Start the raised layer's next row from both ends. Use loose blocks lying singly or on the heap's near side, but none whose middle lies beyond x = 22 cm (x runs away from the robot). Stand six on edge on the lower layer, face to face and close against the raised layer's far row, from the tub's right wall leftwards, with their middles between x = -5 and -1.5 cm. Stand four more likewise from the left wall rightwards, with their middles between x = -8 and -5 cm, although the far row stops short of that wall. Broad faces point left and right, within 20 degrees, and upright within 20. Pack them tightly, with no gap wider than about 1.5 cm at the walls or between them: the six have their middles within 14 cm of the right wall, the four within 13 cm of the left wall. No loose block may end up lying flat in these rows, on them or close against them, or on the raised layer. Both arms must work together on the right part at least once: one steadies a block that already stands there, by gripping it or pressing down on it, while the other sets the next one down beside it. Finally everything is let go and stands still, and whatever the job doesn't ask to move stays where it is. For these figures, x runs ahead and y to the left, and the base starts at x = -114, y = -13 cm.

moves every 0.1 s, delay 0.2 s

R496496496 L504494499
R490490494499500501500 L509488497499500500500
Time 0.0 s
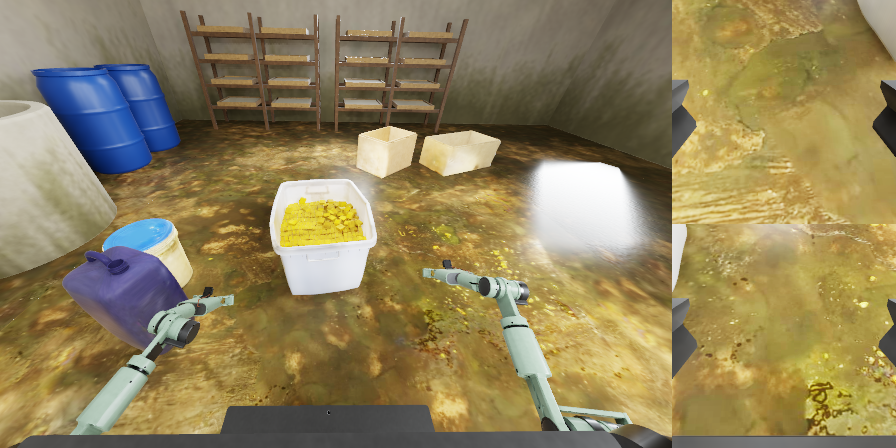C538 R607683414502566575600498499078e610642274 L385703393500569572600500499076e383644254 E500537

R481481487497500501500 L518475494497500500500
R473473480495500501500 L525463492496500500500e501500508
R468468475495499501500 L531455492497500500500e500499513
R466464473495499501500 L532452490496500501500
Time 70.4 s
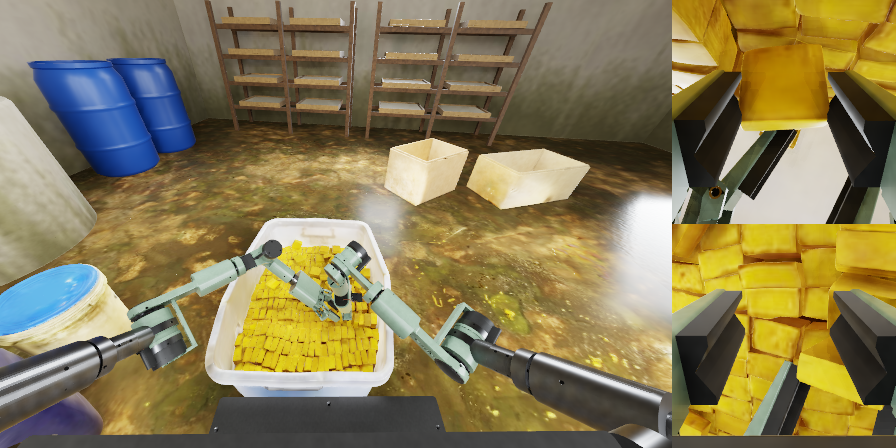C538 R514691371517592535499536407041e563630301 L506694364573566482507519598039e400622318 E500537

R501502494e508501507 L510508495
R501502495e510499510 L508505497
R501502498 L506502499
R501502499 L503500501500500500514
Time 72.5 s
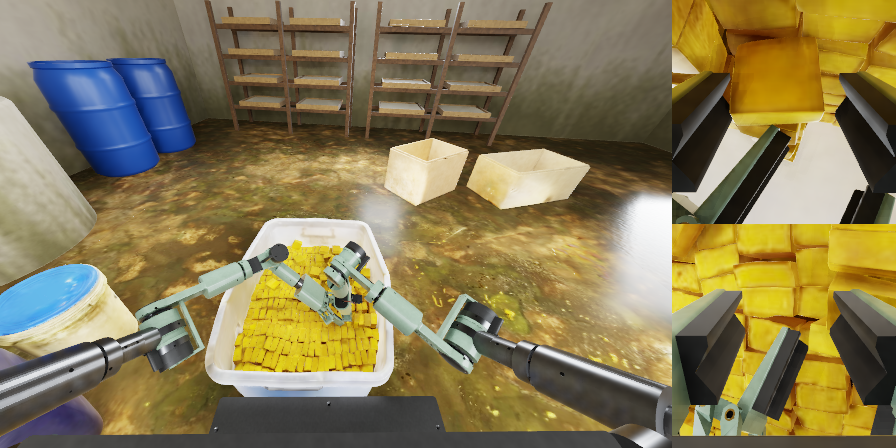C538 R514691370517592535499536407041e567629305 L509697363573566482507519598049e403621318 E500537

R501502498 L498477505
R501498498e506497509 L495473506505502502513
R501494499e506496511 L493472506510504503513
R502486500 L488470507515508505521
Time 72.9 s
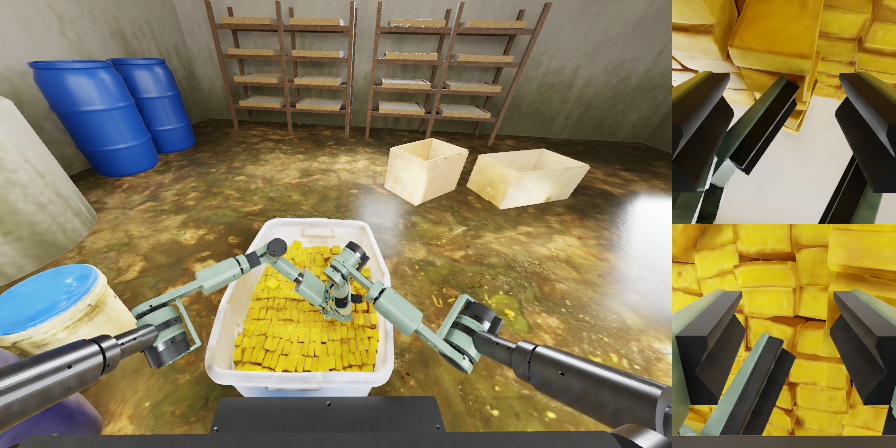C538 R514691369517592535499536407041e567629305 L509688364572567482509517598051e399620320 E500537

R501479500 L484468508519510506515
R500478501500497499508 L480463511524513509514
R500480502500494499508 L477460512527516512508
R501485503499492499521 L473457515529520515505
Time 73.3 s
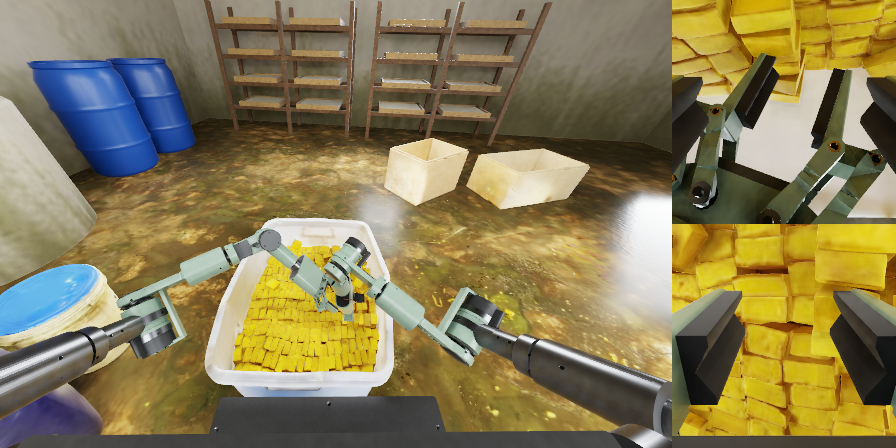C538 R516685368518592534501534406042e568627308 L503674366563577492523491597071e391614325 E500537

R502489503499491498517 L470457516531522518500
R502487505500486496523 L469459517531525521500e503464522
R503484506500481495514 L468463517529528524500e509464521
R504477509499473492511 L468470517526528527500
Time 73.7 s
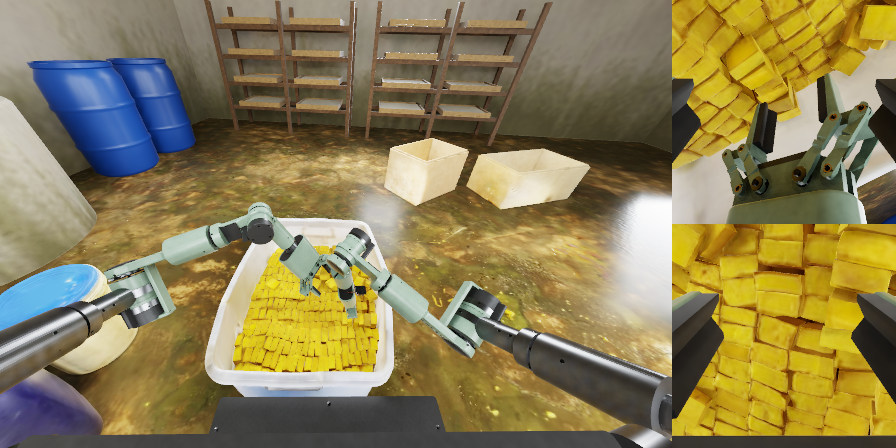C538 R516679369516592535517533407064e571625313 L491657372541591511559464573074e388600334 E500537

R506471511499466490506 L468475517524529528500
R506465514500463489500 L470482516520527528500
R507464514501461488500 L471488515516524528500
R506463514502460486500e517485519 L480493510511517521500
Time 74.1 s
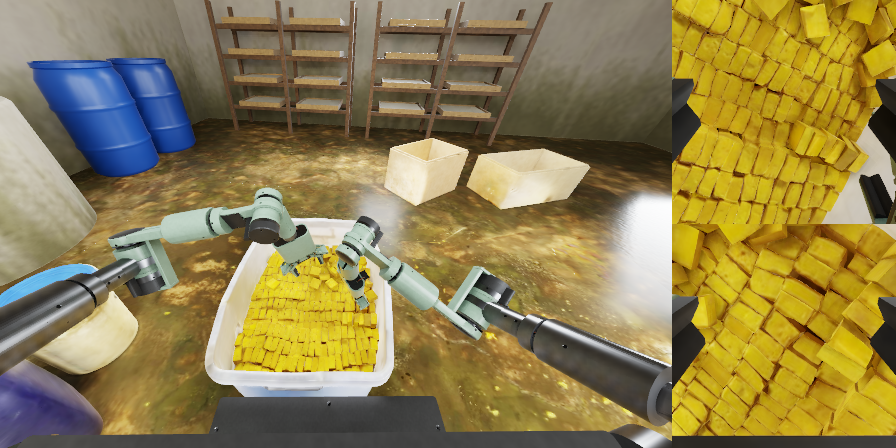C538 R518668373510591540563525427073e577620321 L477647378511594532594479528074e393586341 E500537

R507463514502461485500e514486515 L489496507507511513500
R506466513502465487500 L495499503503505506500e505501500
R506469513503467488500 Le502504499
R504478509503477491500e508494506
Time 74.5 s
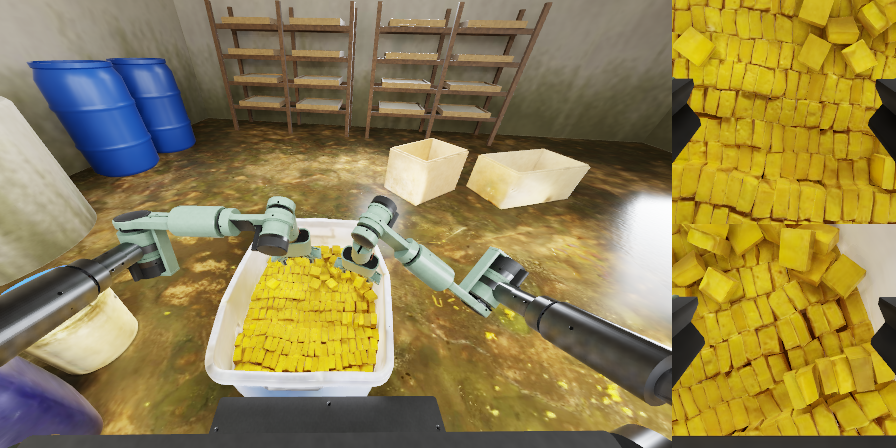C538 R520652379503588546597509476073e584614329 L471645381497591542600499509074e397580343 E500537

R503485506502486494500e499503498
R500494501500494498500
hold
hold
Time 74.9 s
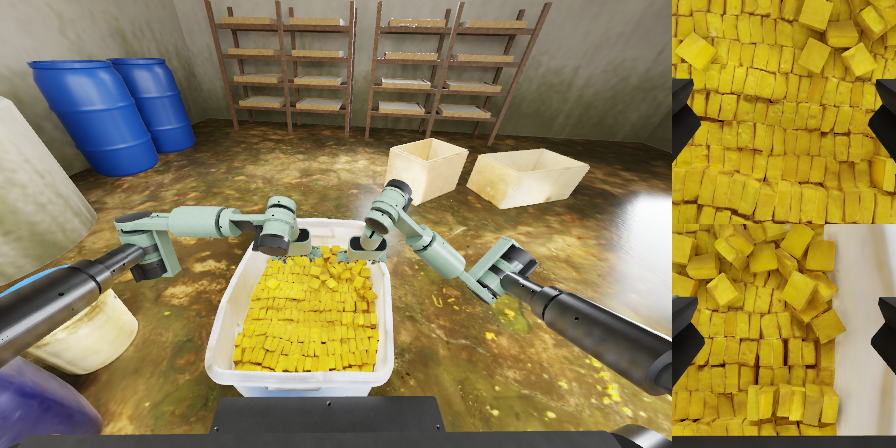C538 R521644382500587550600500501073e587610332 L471644381497590542600499509074e397580343 E500537

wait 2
B501505500
B501510500
B501515500
B500518500
B500519500
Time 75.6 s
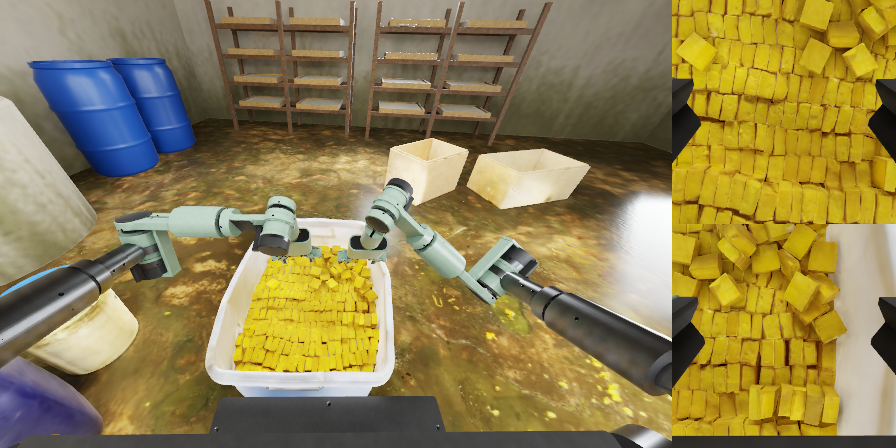C538 R520644382499587550600500501073e586610332 L470644381497590542600499509074e396580343 E500537

B499520500
B499520500
B499520501
B499520501
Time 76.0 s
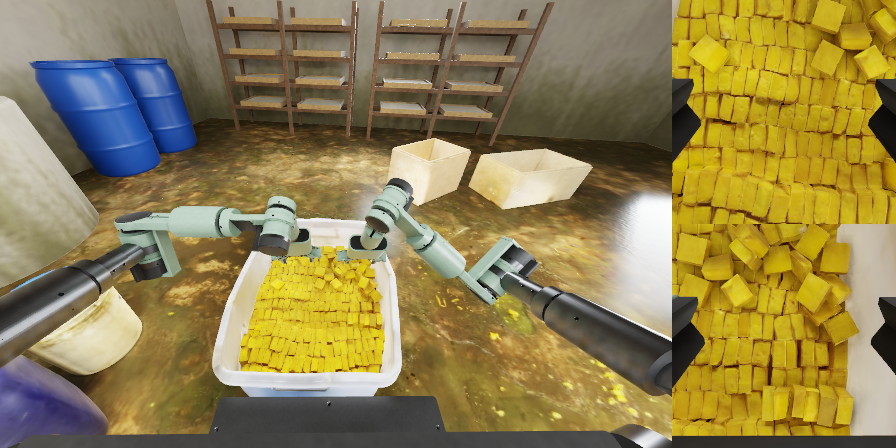C538 R522642382499587550600500502073e588608332 L472642380497590542600499510074e399578342 E500537

B499520500
B499520500
B499520500
B499520500
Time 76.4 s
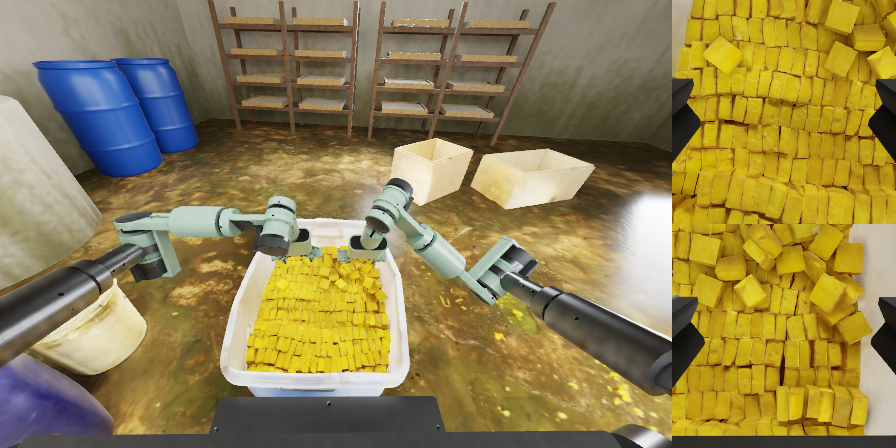C538 R524639382500587550600500501073e589605332 L473639381497590542600499509074e400575343 E500537

B498520500
B498520500
B498520500
B499520500
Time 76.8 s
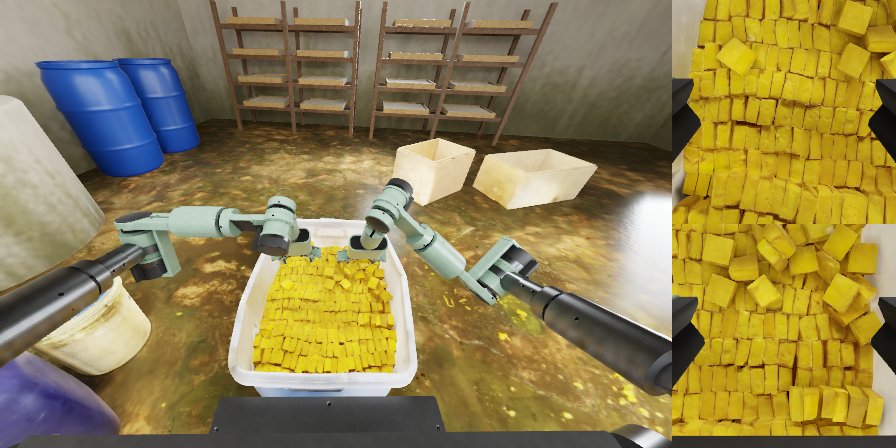C538 R520641382500587550600500501073e586607332 L470641381497590542600499509074e396577343 E500537

B499520500
B499520500
B499520500
B499520500
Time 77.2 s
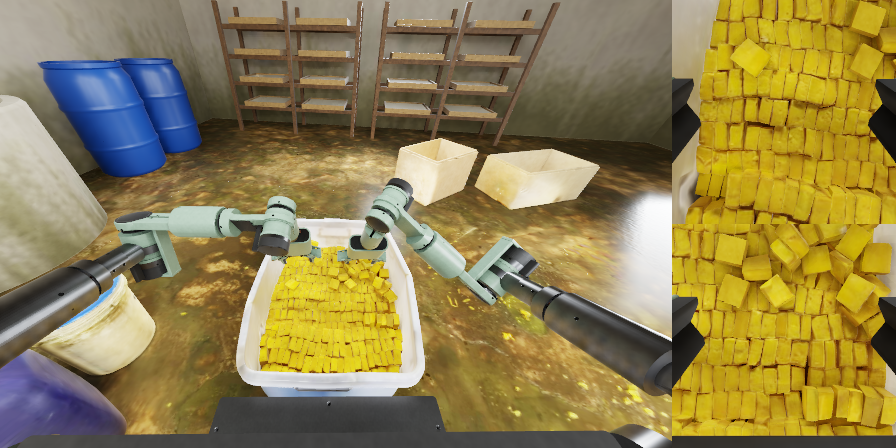C537 R520640384500587550600500501073e585607334 L469641384497590542600499509074e396576346 E500537

B499520500
B499520500
B498520500
B498520500
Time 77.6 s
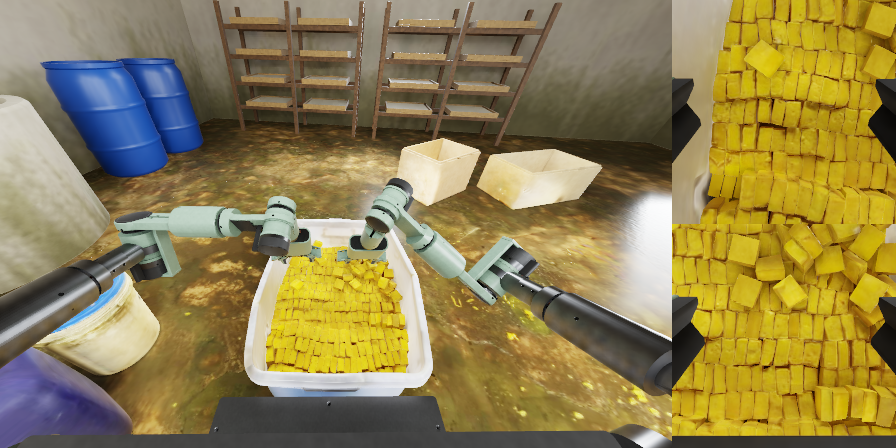C537 R521640384499587550600500501073e587606334 L470640383497590542600499509074e397575344 E500537

B498520500
B499520500
B499520500
B499520500
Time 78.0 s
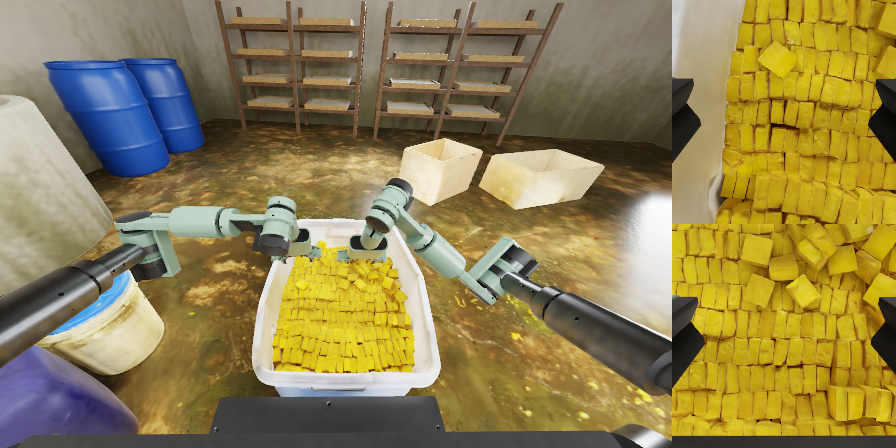C537 R522641382499587550600500501073e588607332 L471641381497590542600499509074e398577343 E500537

B499520500
B499520500
B499520500
B499520500
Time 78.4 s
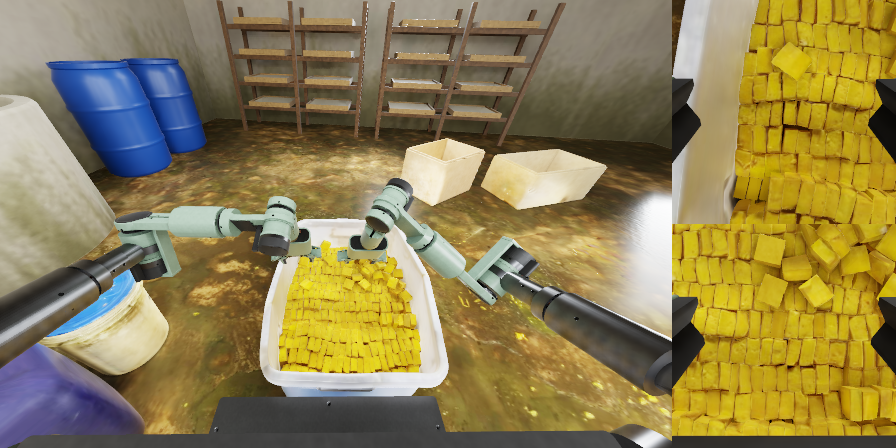C537 R519646383500587550600500500073e585612332 L469646382498590542600499508074e395581345 E500537

B498520500
B498520500
B498515500
B499510500
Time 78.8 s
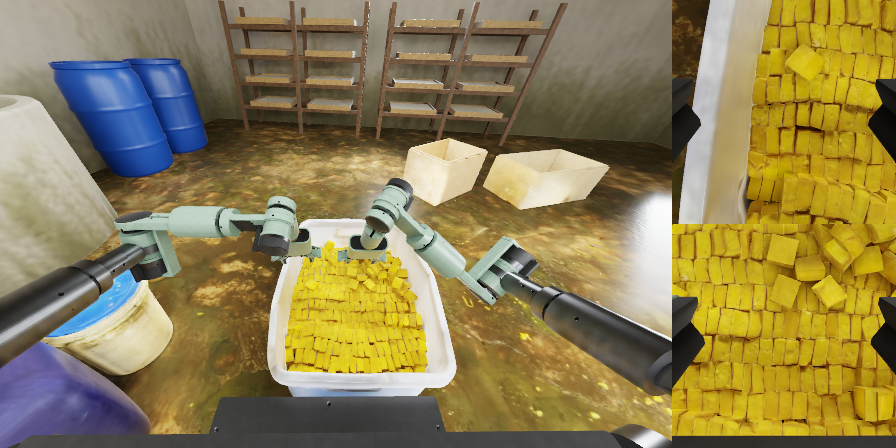C538 R520642382500587550600500501073e586608332 L470642382497590542600499509074e397577343 E500537

B499505500
hold
hold
hold
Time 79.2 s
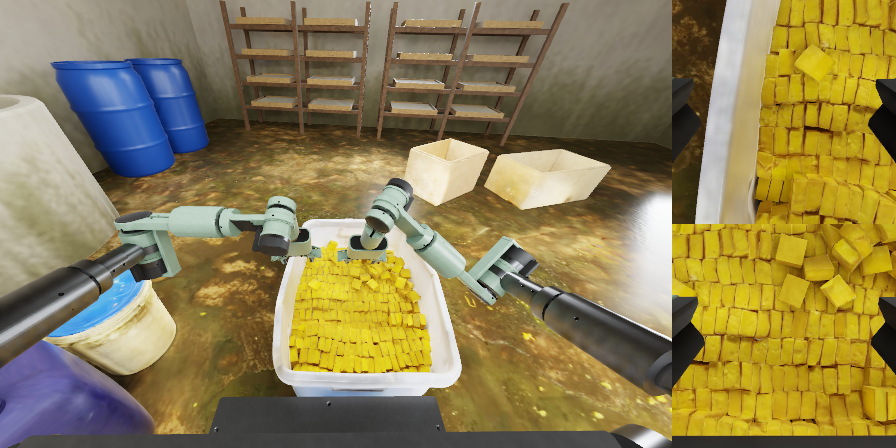C537 R521635385500587550600500500073e587602334 L471635385498590542600499508074e397571347 E500537

R500505501501501499500
R500510503
R500523506503505499492
R501534510504508499492e489527476
R500546512505510498492e485532469
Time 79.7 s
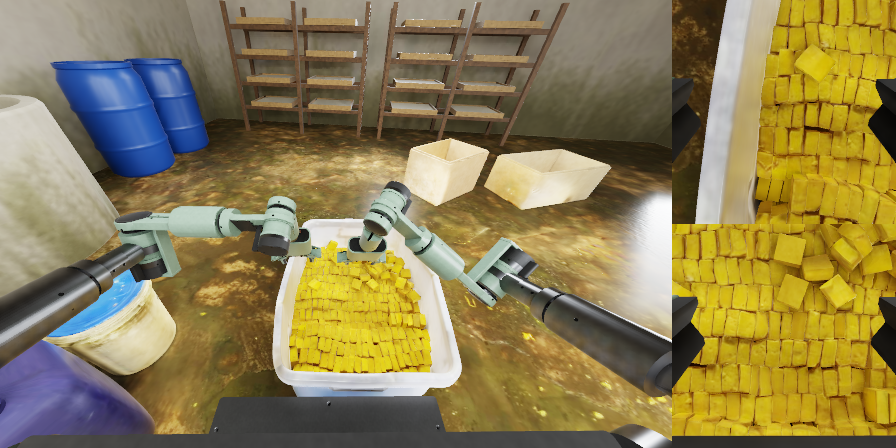C537 R521640387503585552600499496073e585605332 L471635385498590542600499508074e397571347 E500537

R500554513506512498500
R500556514507511498500
R500555516507512498500
R500552515507511499500e478514476
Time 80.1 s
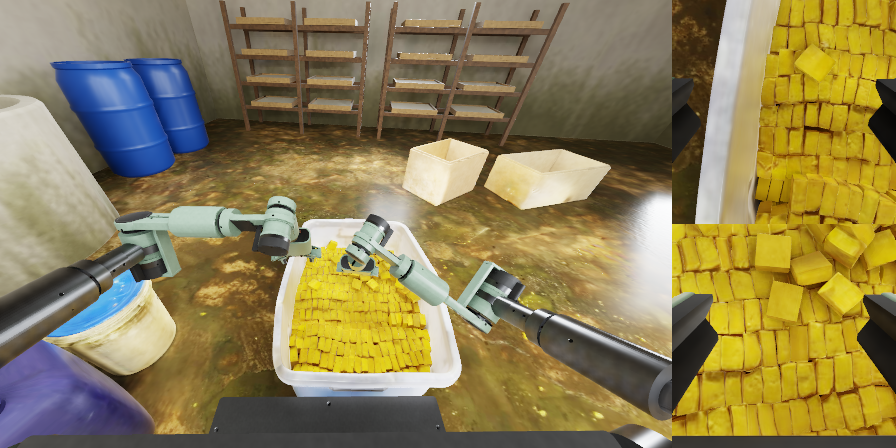C537 R522661393514580558598498479064e580614322 L471635385498590542600499508074e397571347 E500537

R499547513506509499500e477511478
R500535508504507499500
R499521505503504499500
R499510502
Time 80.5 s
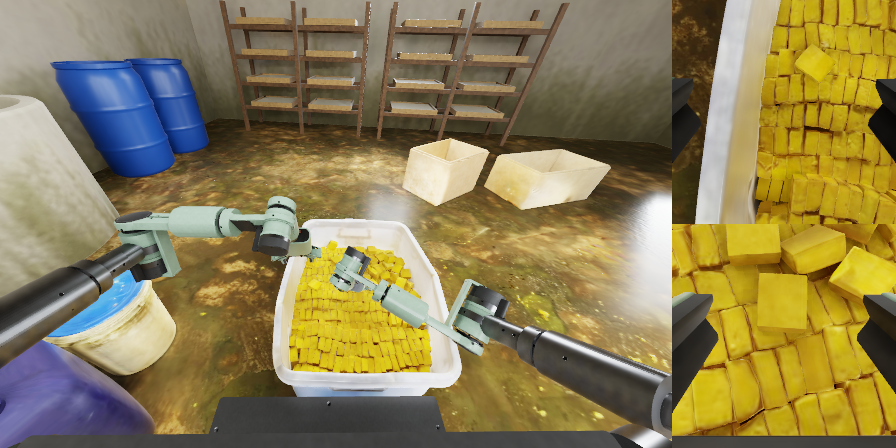C537 R523681398524575561594498465064e573618314 L471635385497590542600499508074e397571347 E500537

R499503501
hold
hold
hold
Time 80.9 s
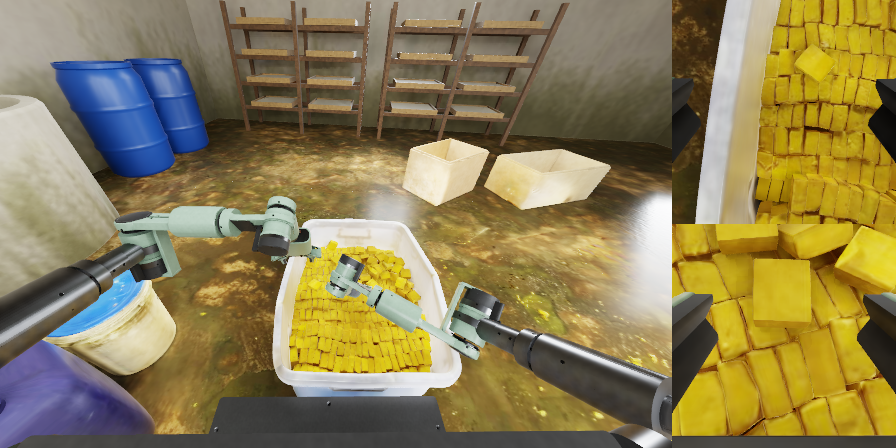C537 R522684398525574562593499464064e571619313 L471635385497590542600499508074e397571347 E500537

R500502501
R500505503
R501512506500499500495
R502517508500499500495
R503517508500499500495
R503516508500499500492
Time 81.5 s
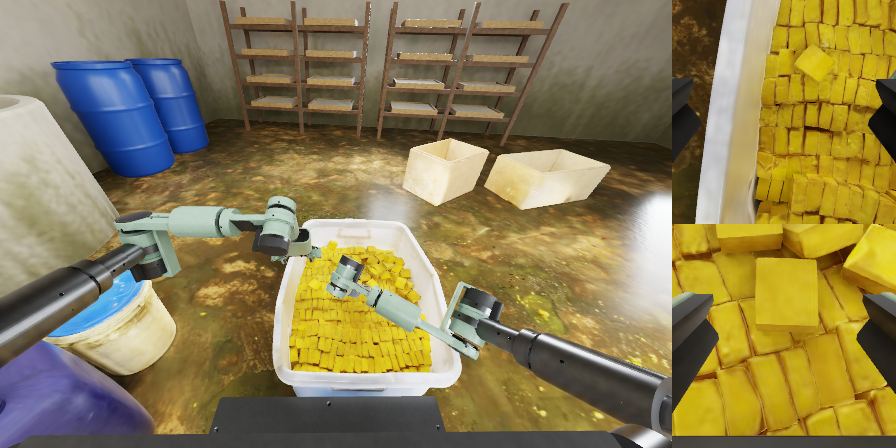C537 R523688401525574563594499465060e571619313 L471635385497590542600499508074e397571347 E500537

R502512506500500500492
R501507504500500500492
R500502503500500500492
R500501501500500500492
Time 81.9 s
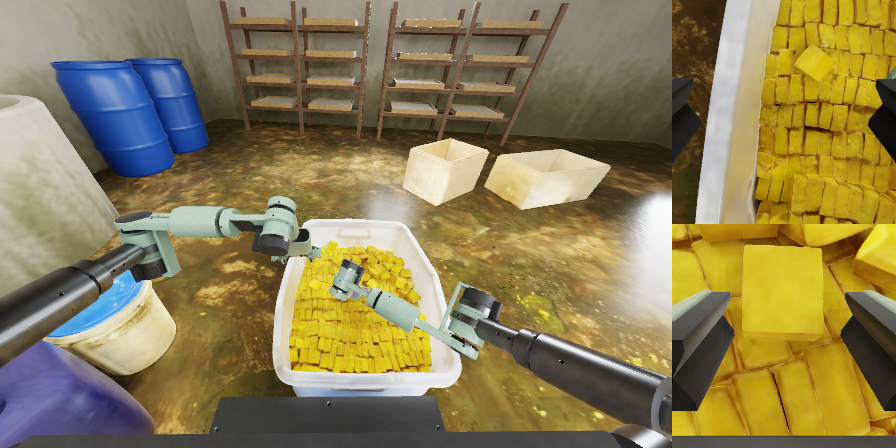C537 R524693403524574563594499465049e570618313 L471635385497590542600499508074e397571347 E500537

R500501500500500500492
R501500500500500500492
R500500500500500500492
R500501500500500500492
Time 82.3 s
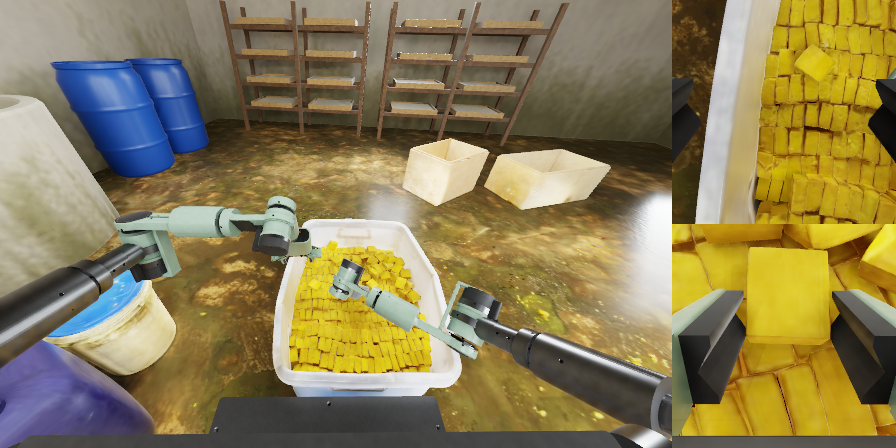C537 R524693404524574563594499465038e570618313 L471635385497590542600499508074e397571347 E500537

R500500500500500500492
R500500500500500500495
R500500500500500500495
R500501500500500500506
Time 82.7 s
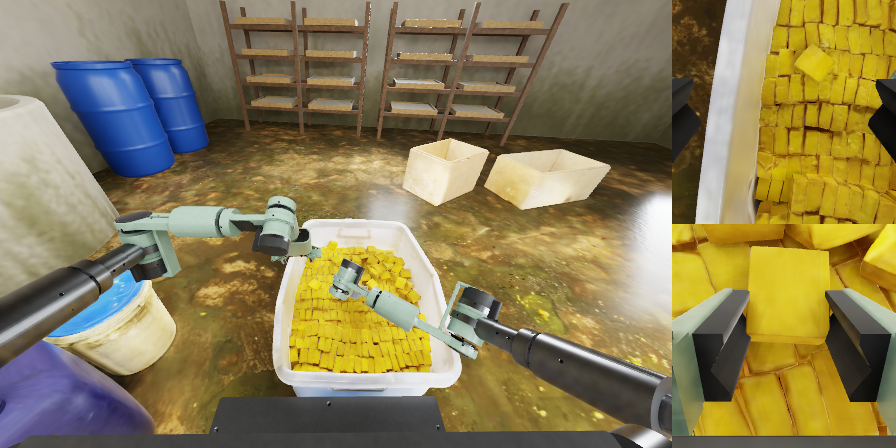C537 R524693404524574563594499465034e570618313 L471635385497590542600499508074e397571347 E500537

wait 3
R500496499
R500491498
R495483495499502505500
R490477492499504510500
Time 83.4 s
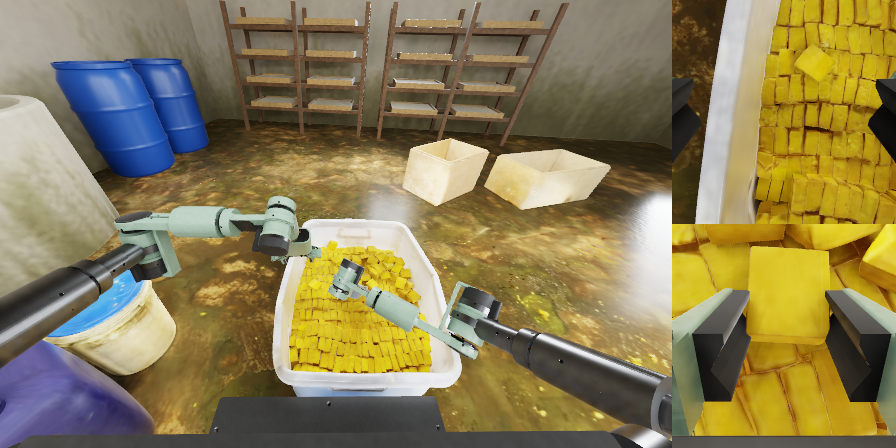C537 R523691403524574563594499466034e571618313 L471635385497591542600499508074e397571347 E500537

R479476486496508521500
R471477481494511530500
R467482478491514536500
R463485475487516539500
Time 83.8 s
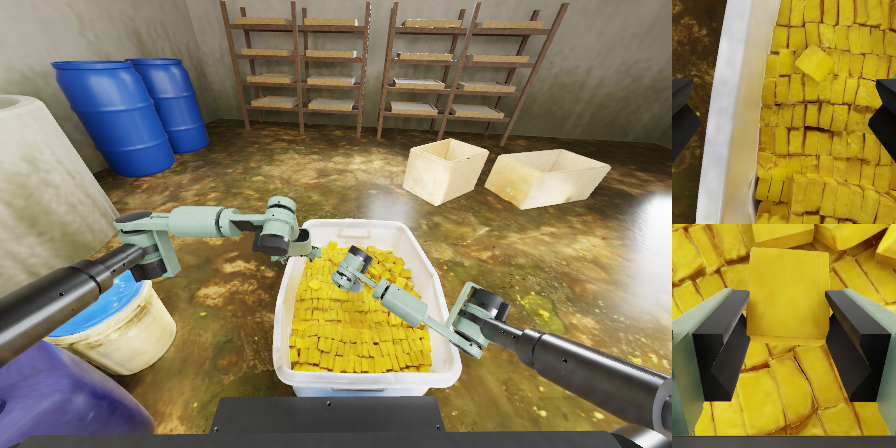C537 R514680398507581558586524455034e574620312 L471635385497591542600499508074e397571347 E500537

R461488475483518538500
R461491475480518537500
R460494474477518535500
R460496474474517533500
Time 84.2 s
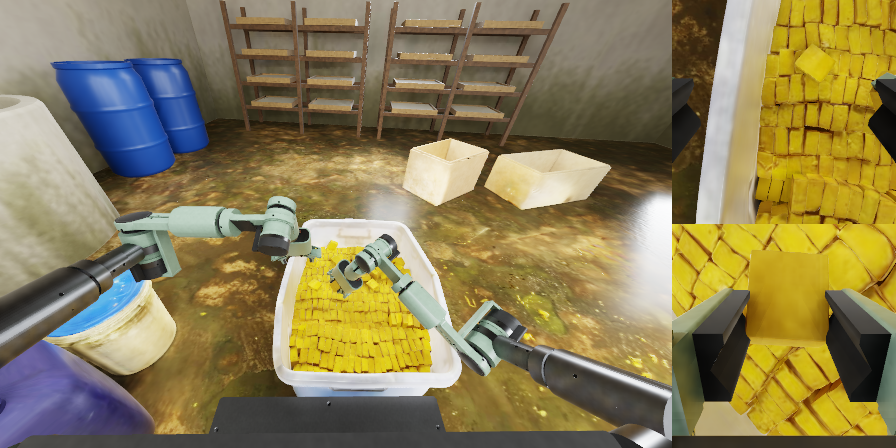C537 R498675388471587540548549427034e577625306 L471635385497591542600499508074e397571347 E500537

R460500474471516531500e493502491
R460503474468516529500e493501494
R465507477472512523500
R469511480476509518500
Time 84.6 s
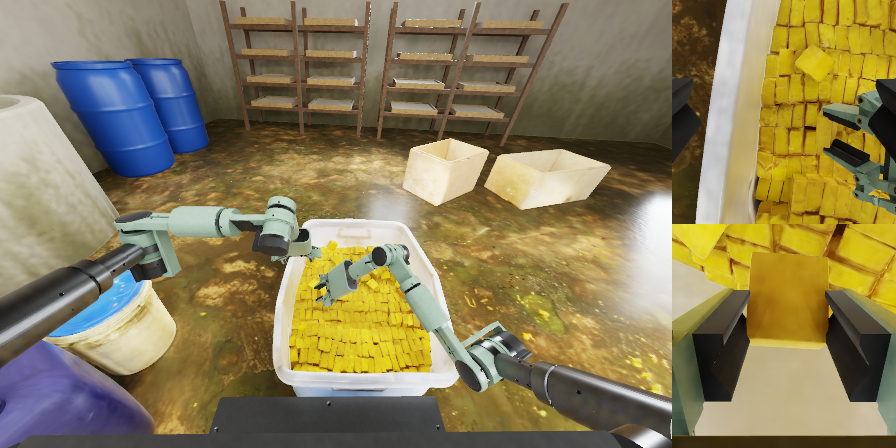C537 R481674377439578515507525403034e574626301 L471635385497591542600499508074e397571347 E500537

R478517485485505511500
R485519490493503505500
R491515494497501502500e504501502
R495510497e508501505
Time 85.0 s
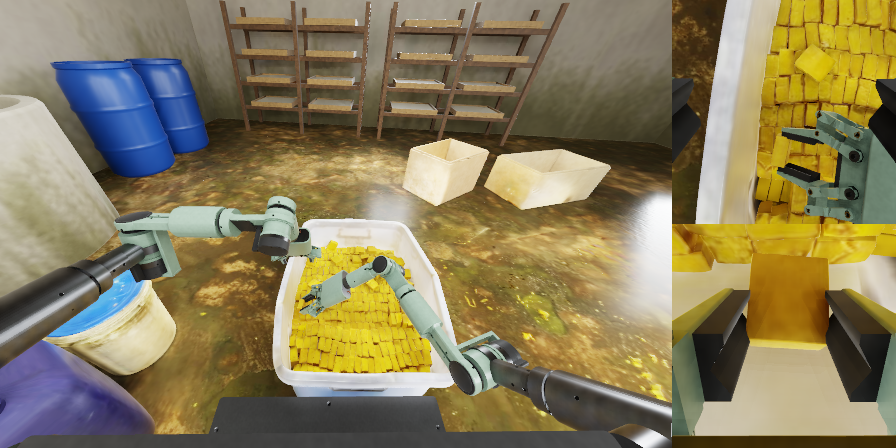C537 R470681369427568504496501400034e571626299 L471635385497591542600499508074e397571347 E500537

R500506500
hold
hold
hold
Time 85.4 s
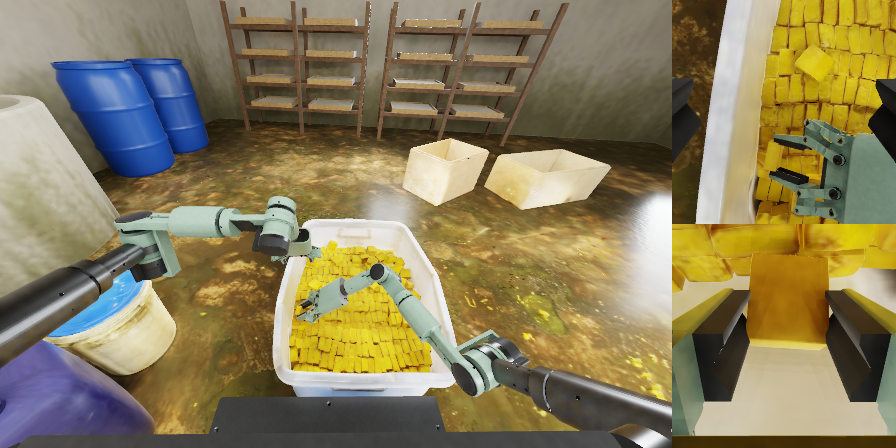C537 R470684368426568503496500400034e572626299 L471635385497591542600499508074e397571347 E500537

R497503499
R495506497
R493508496
R490508496
R492506498e502500504
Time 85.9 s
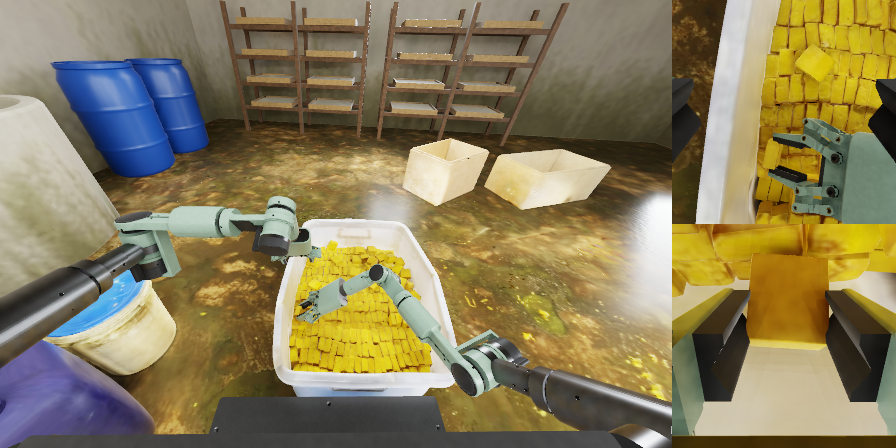C537 R469686368426568503496500400034e572626300 L471635385497591542600499508074e397571347 E500537

R495503499e505500505
R499501500500500500514
R499499500500500500512
R500500500500500500510
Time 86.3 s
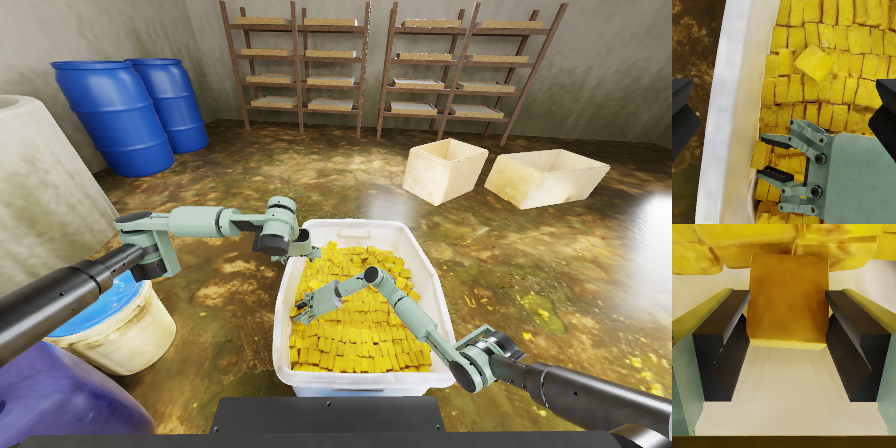C537 R465686368426567503496501400035e571626301 L471635385497591542600499508074e397571347 E500537

hold
hold
hold
R500497500
